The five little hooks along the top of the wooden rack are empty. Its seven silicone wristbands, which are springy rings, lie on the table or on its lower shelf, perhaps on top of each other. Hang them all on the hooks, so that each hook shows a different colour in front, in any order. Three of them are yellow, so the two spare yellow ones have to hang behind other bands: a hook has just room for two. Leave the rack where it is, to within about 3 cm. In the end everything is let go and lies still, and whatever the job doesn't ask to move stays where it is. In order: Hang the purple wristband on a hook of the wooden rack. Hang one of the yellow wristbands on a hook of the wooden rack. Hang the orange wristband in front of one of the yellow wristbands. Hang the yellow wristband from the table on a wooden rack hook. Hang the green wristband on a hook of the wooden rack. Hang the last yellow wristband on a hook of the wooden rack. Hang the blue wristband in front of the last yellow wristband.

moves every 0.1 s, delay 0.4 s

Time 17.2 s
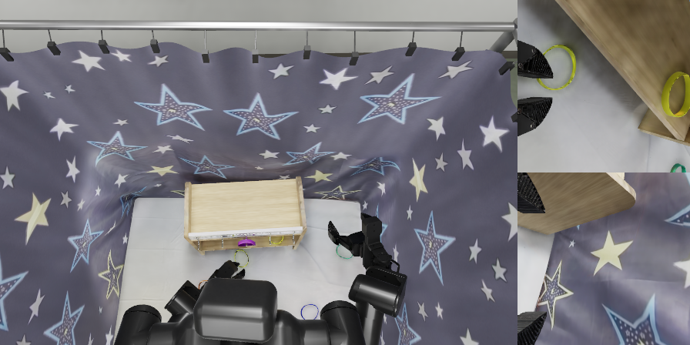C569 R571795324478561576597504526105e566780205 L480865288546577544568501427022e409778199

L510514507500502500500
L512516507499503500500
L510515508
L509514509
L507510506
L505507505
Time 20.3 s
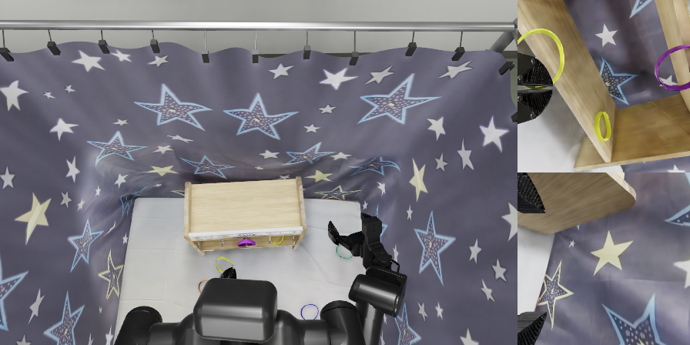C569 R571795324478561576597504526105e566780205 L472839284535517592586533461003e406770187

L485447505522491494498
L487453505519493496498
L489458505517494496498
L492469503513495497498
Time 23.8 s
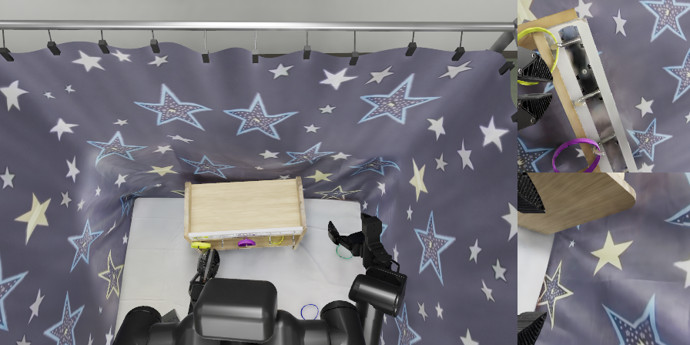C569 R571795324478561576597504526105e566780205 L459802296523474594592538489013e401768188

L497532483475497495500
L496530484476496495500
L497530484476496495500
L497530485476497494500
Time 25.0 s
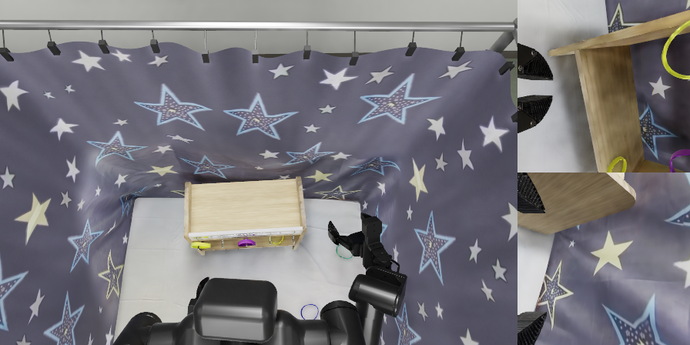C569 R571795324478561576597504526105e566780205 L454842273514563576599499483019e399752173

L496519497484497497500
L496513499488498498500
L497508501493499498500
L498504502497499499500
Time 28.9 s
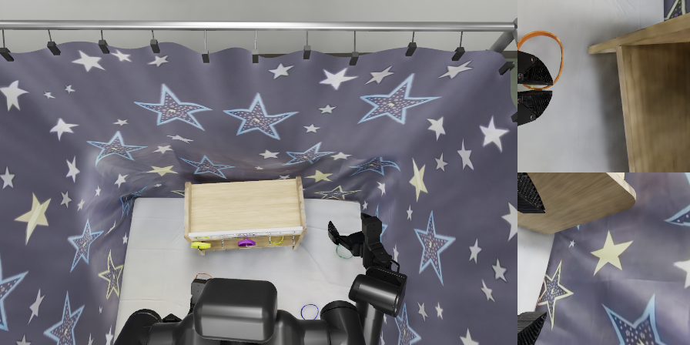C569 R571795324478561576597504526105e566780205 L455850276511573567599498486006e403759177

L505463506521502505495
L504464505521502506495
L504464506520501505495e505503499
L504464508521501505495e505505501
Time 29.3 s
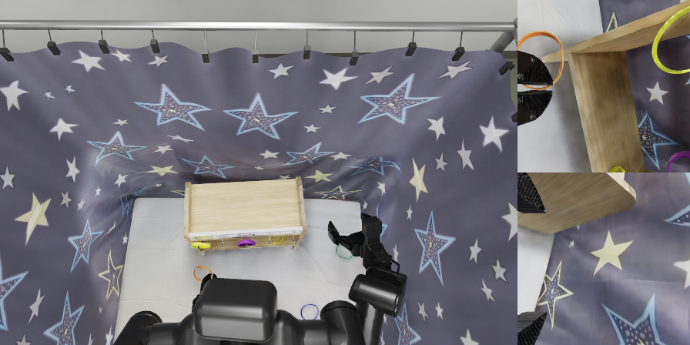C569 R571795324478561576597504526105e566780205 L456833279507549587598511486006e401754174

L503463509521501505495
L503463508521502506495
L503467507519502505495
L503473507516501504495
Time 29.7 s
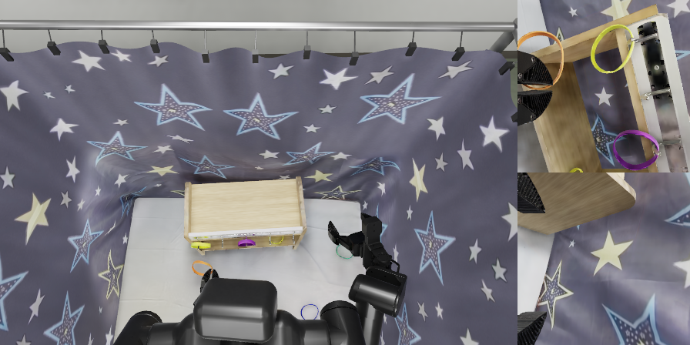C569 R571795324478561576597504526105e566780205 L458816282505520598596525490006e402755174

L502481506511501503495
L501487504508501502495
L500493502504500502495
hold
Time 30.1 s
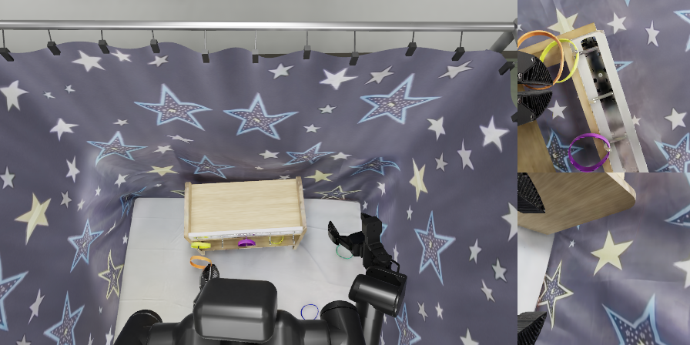C569 R571795324478561576597504526105e566780205 L459802285506493600594534496006e403758176

hold
hold
hold
L501501505498499500495
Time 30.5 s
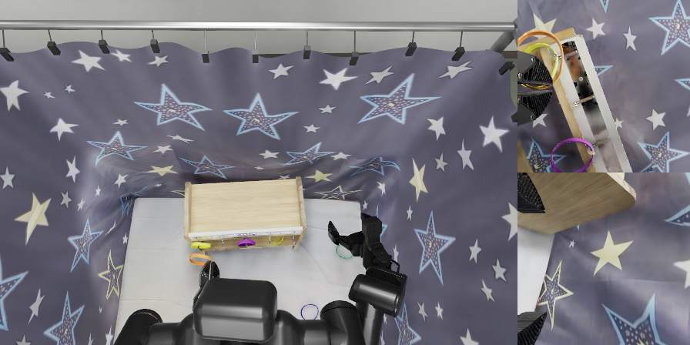C569 R571795324478561576597504526105e566780205 L459798286507487599593537499006e403760178

L503501509495498501495
L502500513496497500495
L500500515
L500504512
L499506509
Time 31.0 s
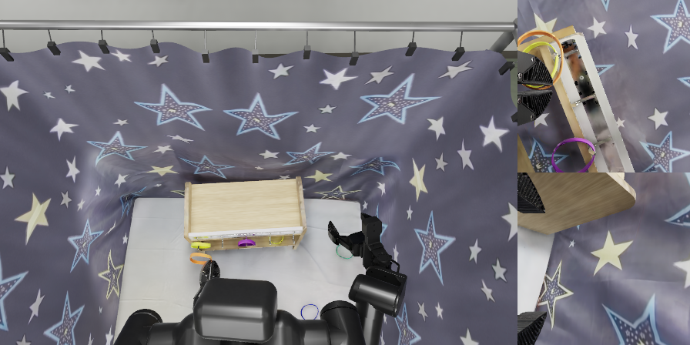C569 R571795324478561576597504526105e566780205 L460799288506490599593538498006e404760177

L500508507
L500506507
L500504506
L500503505
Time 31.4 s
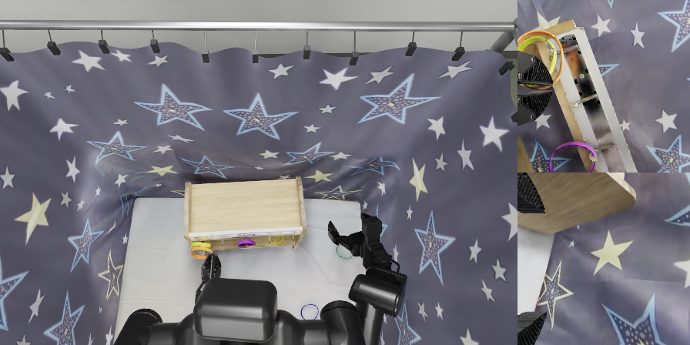C569 R571795324478561576597504526105e566780205 L460800292504492600593537499006e406762178

L499502503499500500514
L499502501499500500509
L499501500500500500506
hold
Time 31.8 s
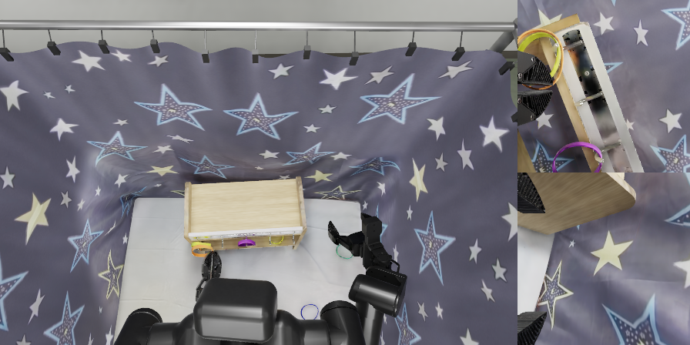C569 R571795324478561576597504526105e566780205 L460802295504492600593537499006e407764179

hold
hold
hold
hold
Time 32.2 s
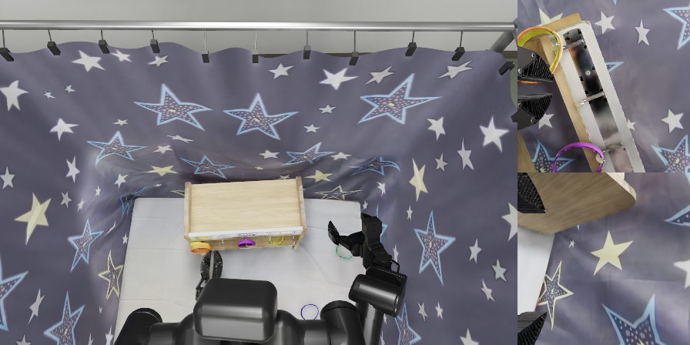C569 R571795324478561576597504526105e566780205 L460802295504492600593537499014e407764179

L500501489
L499501478
L501520471490502500505
L502535469481504500505
L501540473478505500500
L501540478478505500500
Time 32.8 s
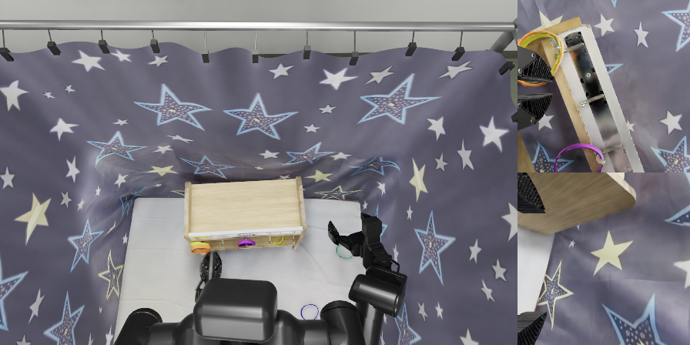C569 R571795324478561576597504526105e566780205 L459802291504491600593537500014e406762178

L500539481478504501500
L500539481478504500500
L500539481478504500500
L499539481478505500500
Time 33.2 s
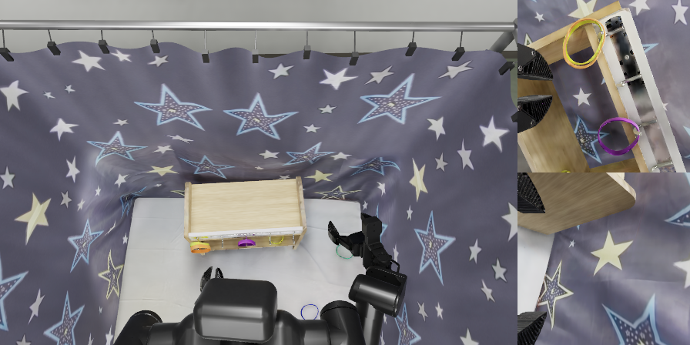C569 R571795324478561576597504526105e566780205 L460819281511521597593534483018e402755174

L500538482478505500500
L499539483479504501500e505503499
L500538484479504500505e508508501
L499538484478503500505
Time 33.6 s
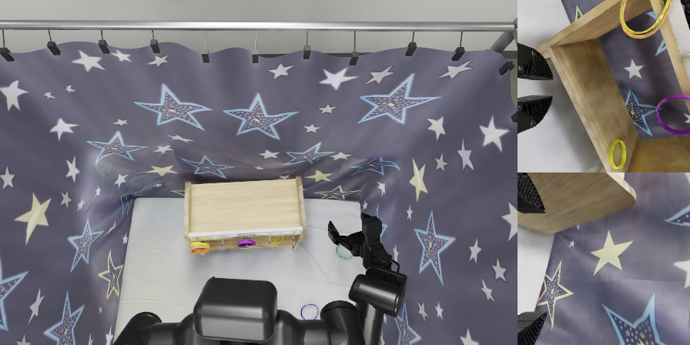C569 R571795324478561576597504526105e566780205 L461837272517552583591524466018e401752172

L499532489482503500500
L501527492485503500500
L500520494489502500500
L500513497493501500500
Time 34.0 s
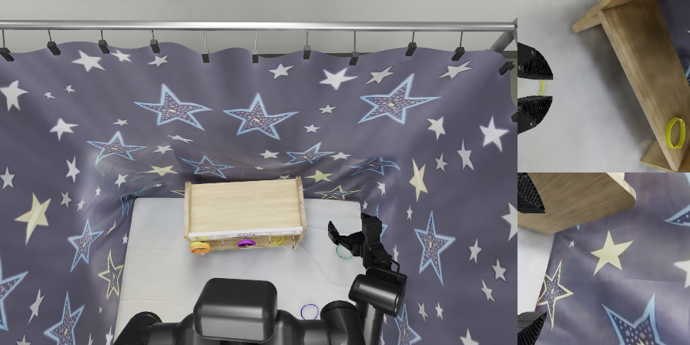C569 R571795324478561576597504526105e566780205 L461855263522577560588510454021e402754174

L500507498496501500500
hold
hold
hold
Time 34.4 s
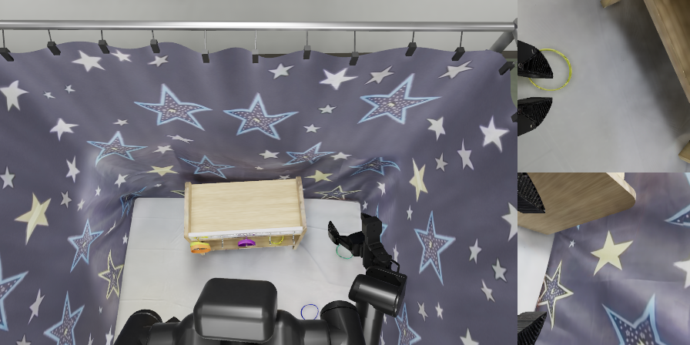C569 R571795324478561576597504526105e566780205 L461864260525586545587501450023e403759177

hold
L502506502
L504511504
L507516506
L508518508500501500500
L507517508
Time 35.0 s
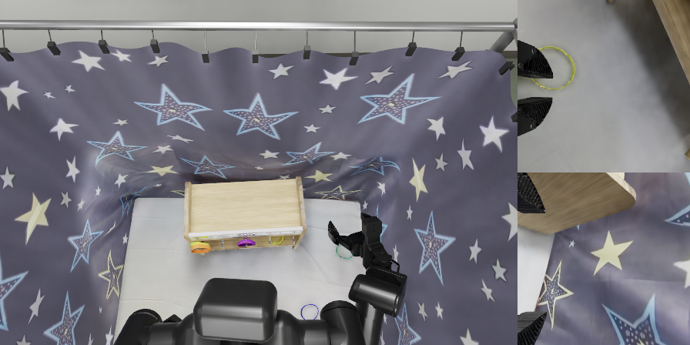C569 R571795324478561576597504526105e566780205 L461865260525587544587500450023e404761179

L506516509
L504512506
L503507504
L502503502500500500478
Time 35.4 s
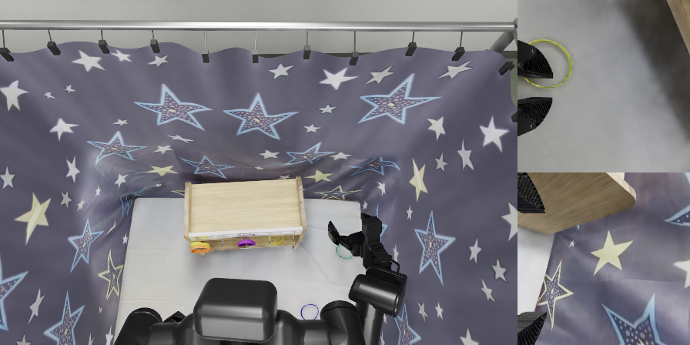C569 R571795324478561576597504526105e566780205 L463872263525587543586500450023e406766182

L502501501500500500478
L501500500500500500486
hold
hold
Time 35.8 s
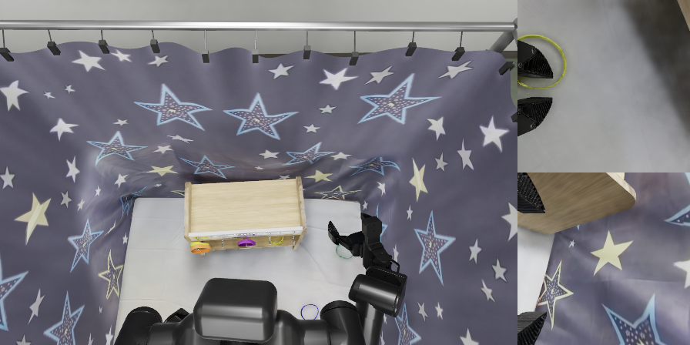C569 R571795324478561576597504526105e566780205 L464875264525587543586500450015e408768184

hold
hold
hold
hold
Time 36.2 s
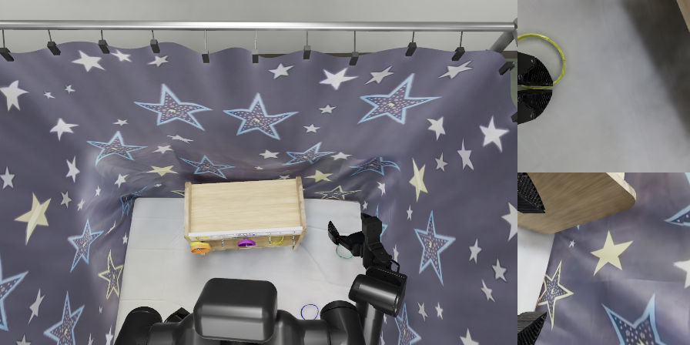C569 R571795324478561576597504526105e566780205 L464875265525587543586500450004e408768184

hold
L500490500
L500480500
L503465508510500499497
L505456513519500497497
L508456509521500496497
L508458509522500497497
L509459509522500497497
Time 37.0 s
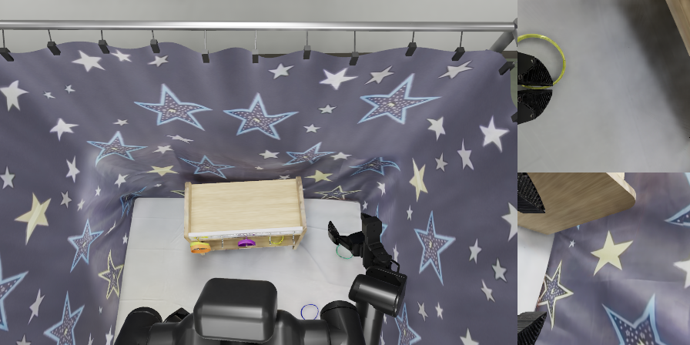C569 R571795324478561576597504526105e566780205 L464867267525584549587503450004e407765181

L508461508521500497497
L507461509521501497497
L507460510522501497497
L507461511522500497497
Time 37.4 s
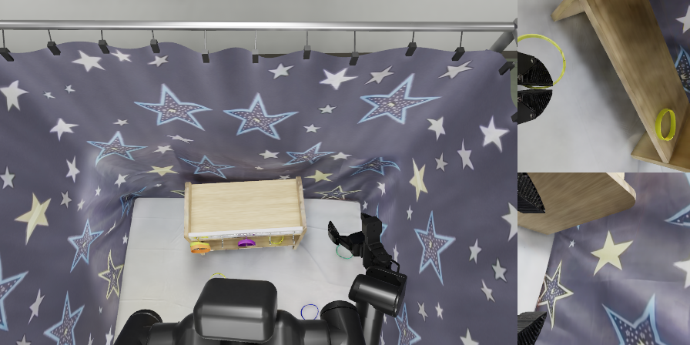C569 R571795324478561576597504526105e566780205 L468848272527562574587517454004e402758177

L508461512522500496497
L507460513522500496497
L507460513522500497497
L507459513523500497497
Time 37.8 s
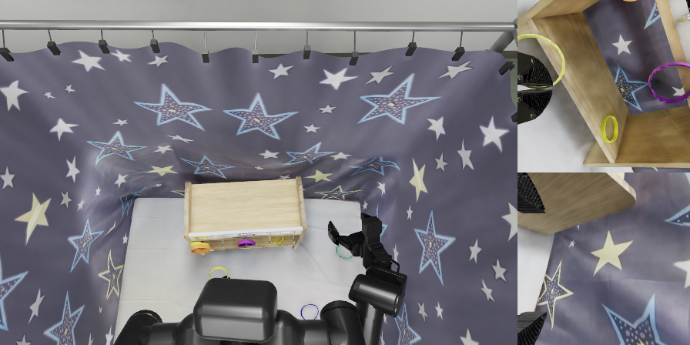C569 R571795324478561576597504526105e566780205 L470831277529534590588528461004e401758177

L507459514523500497497
L507464513520500497497e510515510
L506469511517500497497e510514509
L502479508512499498497
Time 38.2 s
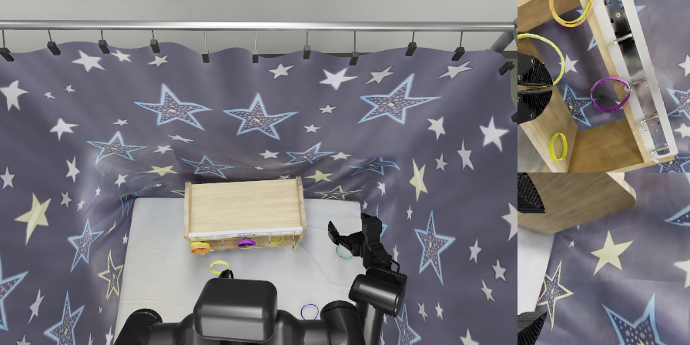C569 R571795324478561576597504526105e566780205 L473813282529501596589536473004e402762180

L501485507508500499497
L501492504504500500497
L499497502
hold
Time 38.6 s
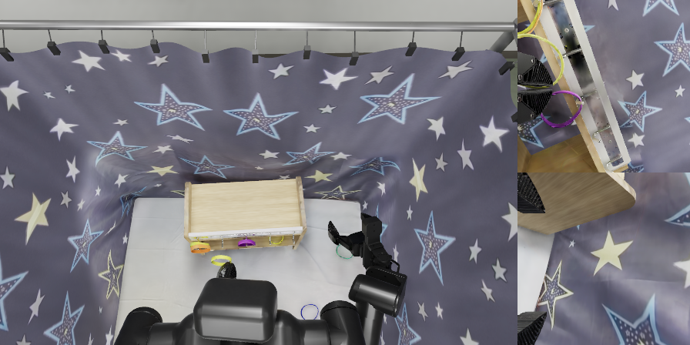C569 R571795324478561576597504526105e566780205 L475800286528477593590539482004e405767184

hold
L501499507500502501497
L503499513499505502497
L500498519500503501497
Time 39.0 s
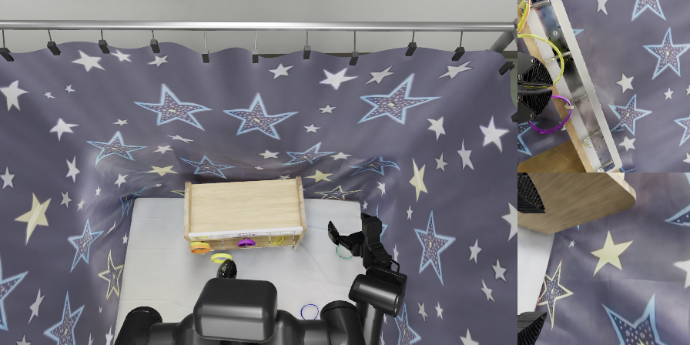C569 R571795324478561576597504526105e566780205 L476798287529474592590540483004e405769186

L499498521
L499503518
L499508514
L499508509
L500506507
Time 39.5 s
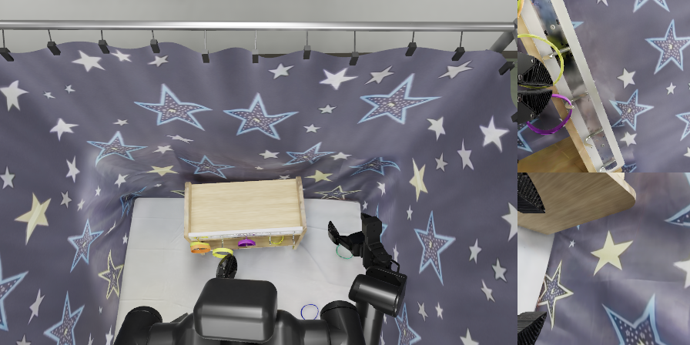C569 R571795324478561576597504526105e566780205 L477798293533475591589541479004e404770188

L500503503500501500514
L500500501500501500511
L500500500500500500509
hold
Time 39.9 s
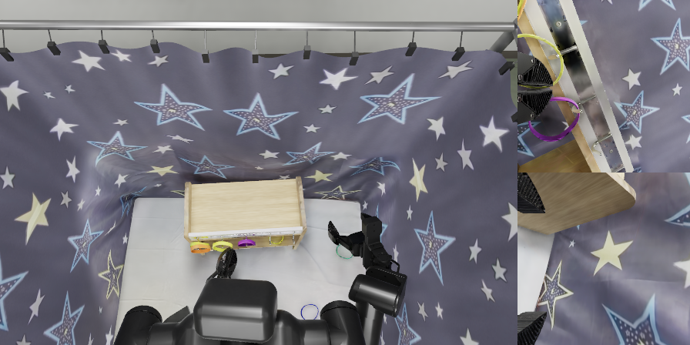C569 R571795324478561576597504526105e566780205 L476801297533475591589541480004e405772191

hold
hold
hold
hold
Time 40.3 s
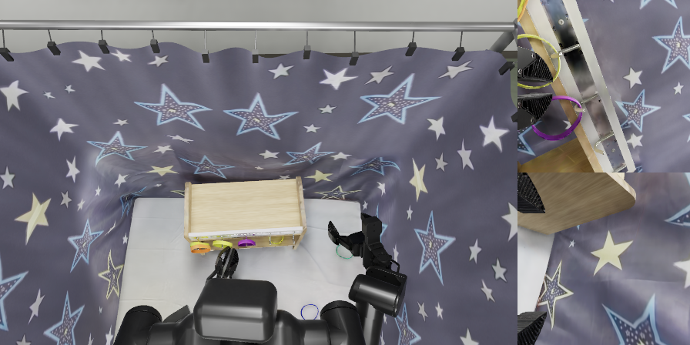C569 R571795324478561576597504526105e566780205 L476802297533475591589541479013e405773192

L498501489
L495503478
L487509463499501500508
L478513454499501500508
L479514461499501501508
L483511472499500501505
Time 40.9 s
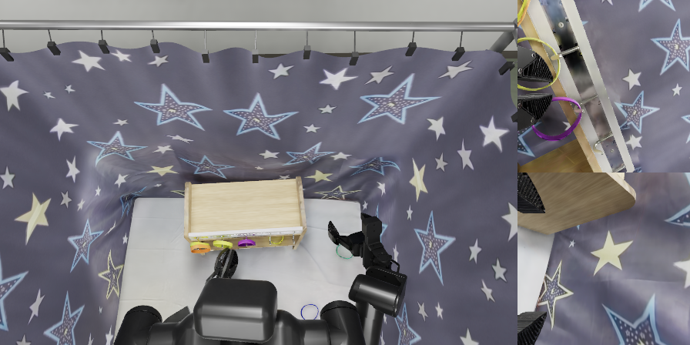C569 R571795324478561576597504526105e566780205 L475801293533474591589541480014e404771190

L491505487
L498504495
hold
hold
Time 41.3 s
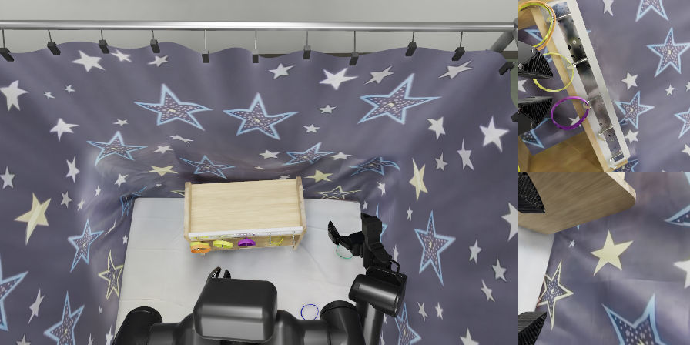C569 R571795324478561576597504526105e566780205 L468805278533474591589541480023e400767187

hold
hold
R498511496498500499493
R496522493497499499493
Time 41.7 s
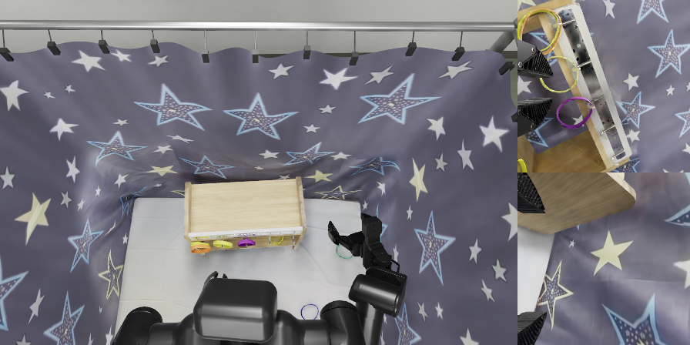C569 R571795324478561576597504526105e565780204 L467806277533475591589541479024e399766186

R491540486494498498482
R490551482491499497484
R488557479490498498476e506487478
R490556480491498498483e510486481
R500557477490498497477
R502556479491498498483
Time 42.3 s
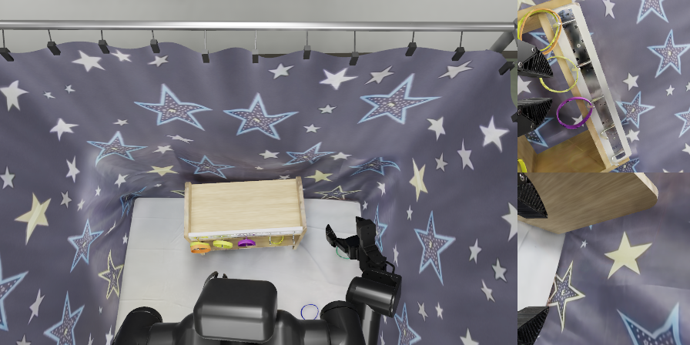C569 R569808320479567572596501527090e565777199 L467806277533475591589541479024e399766186

R511555480491498497477
R515555480491498497484e518493501
R521552481491498497478e521494504
R524552481491498497484
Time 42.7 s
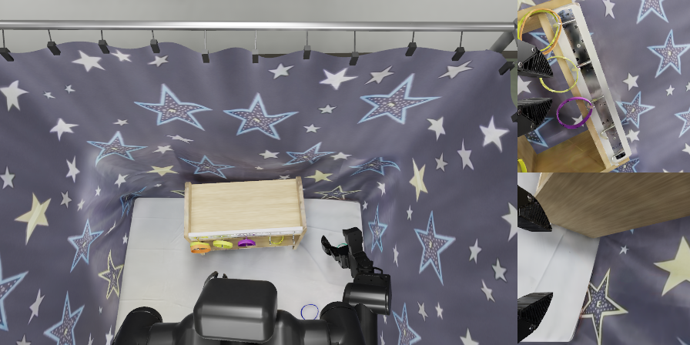C569 R568830313480575563596501529063e569774194 L467806277533475591589541479024e399766187

R521544485493499498482
R517537488494499498488
R512526492496499499489
R508518494497499499494
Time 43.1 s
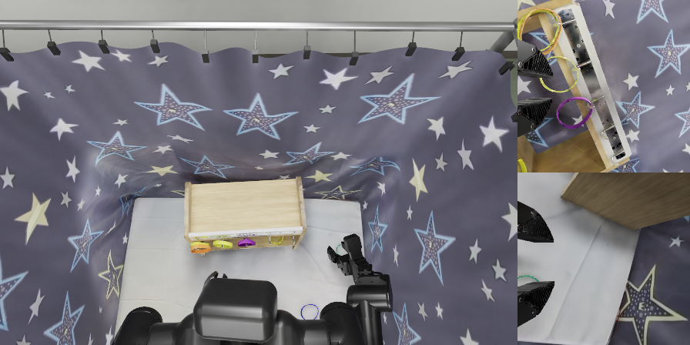C569 R577852306482583553595500532039e574772195 L467806277533475591589541479024e399766187

R504509497
R500502500
hold
hold
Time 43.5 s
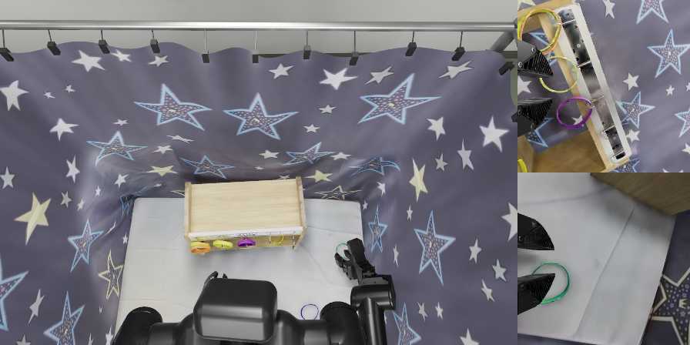C569 R582863302484587547595500533025e576772197 L467806277533475591589541479024e399766187

hold
R499506504
R498512507
R497517509
R497519511500499501500
R496519511
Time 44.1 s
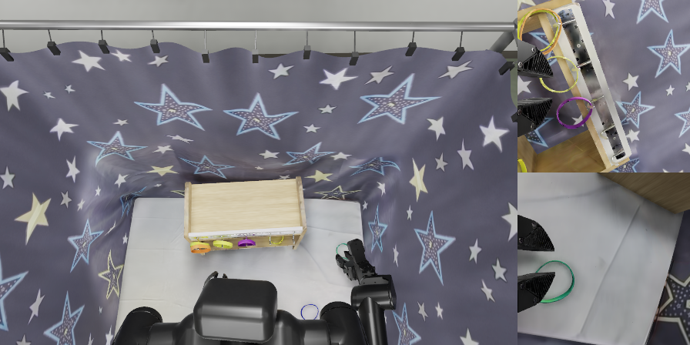C569 R582865302484587547594500533024e577773199 L467806277533475591589541479024e399766187

R497518509
R498513507
R499509505
R500504503500501499476
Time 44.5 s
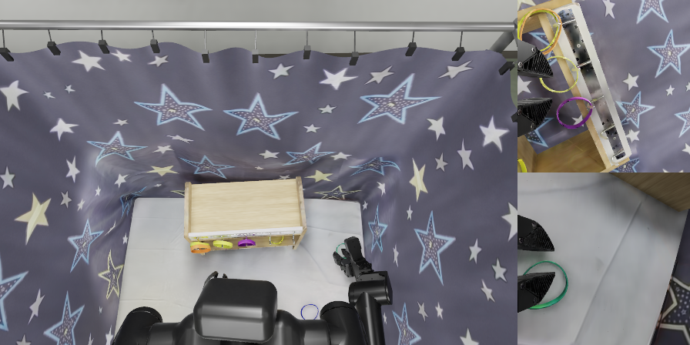C569 R581872306483587547594501534024e576775204 L467806277533475591589541479024e399766187

R500501501500501500476
R499500500500500500484
hold
hold
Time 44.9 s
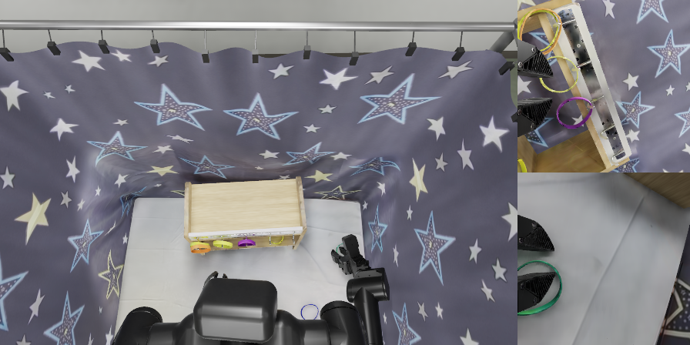C569 R581876308483587547594500534016e576777207 L467806277533475591589541479024e399766187

hold
hold
hold
hold
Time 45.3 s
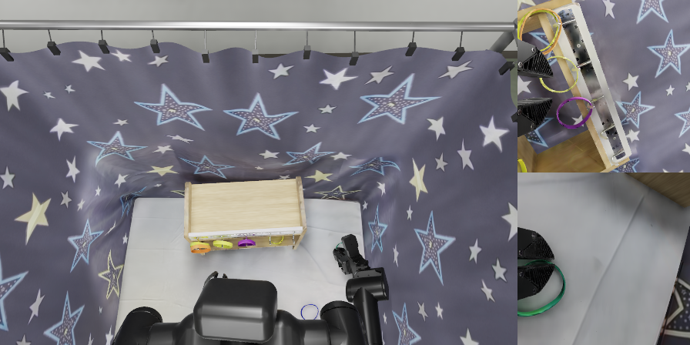C569 R580875308483587547594500534005e575777206 L467806277533475591589541479024e399766187

hold
R500490500
R499480499501500500496
R487467492509496498496
R475460484515493497496
R468462475517492497496
R469463475518492496496
R468464474518492496496e498463457
R467464475518492496496e504462465
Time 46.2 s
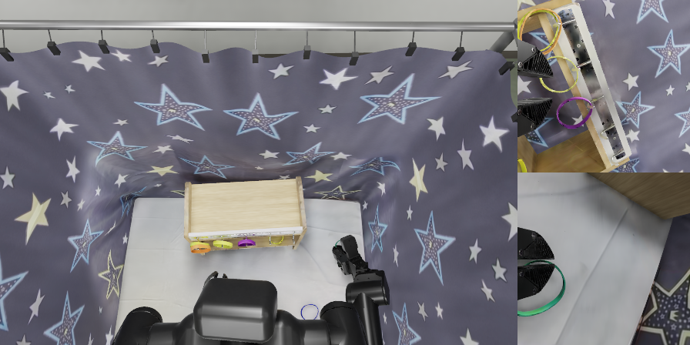C569 R574863307482580557592494539005e574772197 L467806277533475591589541479024e399766187

R464465475518491496496
R463464478518491496496
R464464482518491496496
R464463485519491496496e509483492
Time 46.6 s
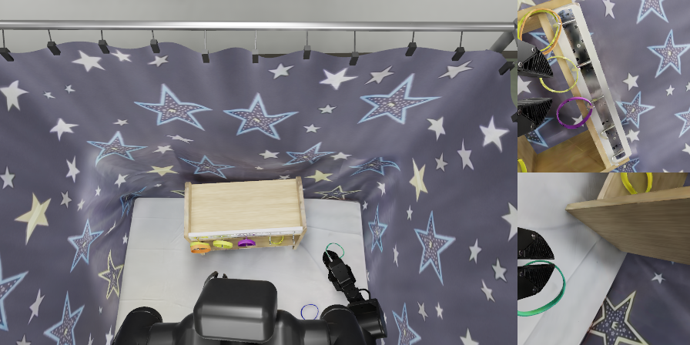C569 R562845299478562576586476545005e571760179 L467806277533475591589541479024e399766187

R464463488519491496496e512487497
R462464489519490496496
R463462493519491496496
R464461495519491496496
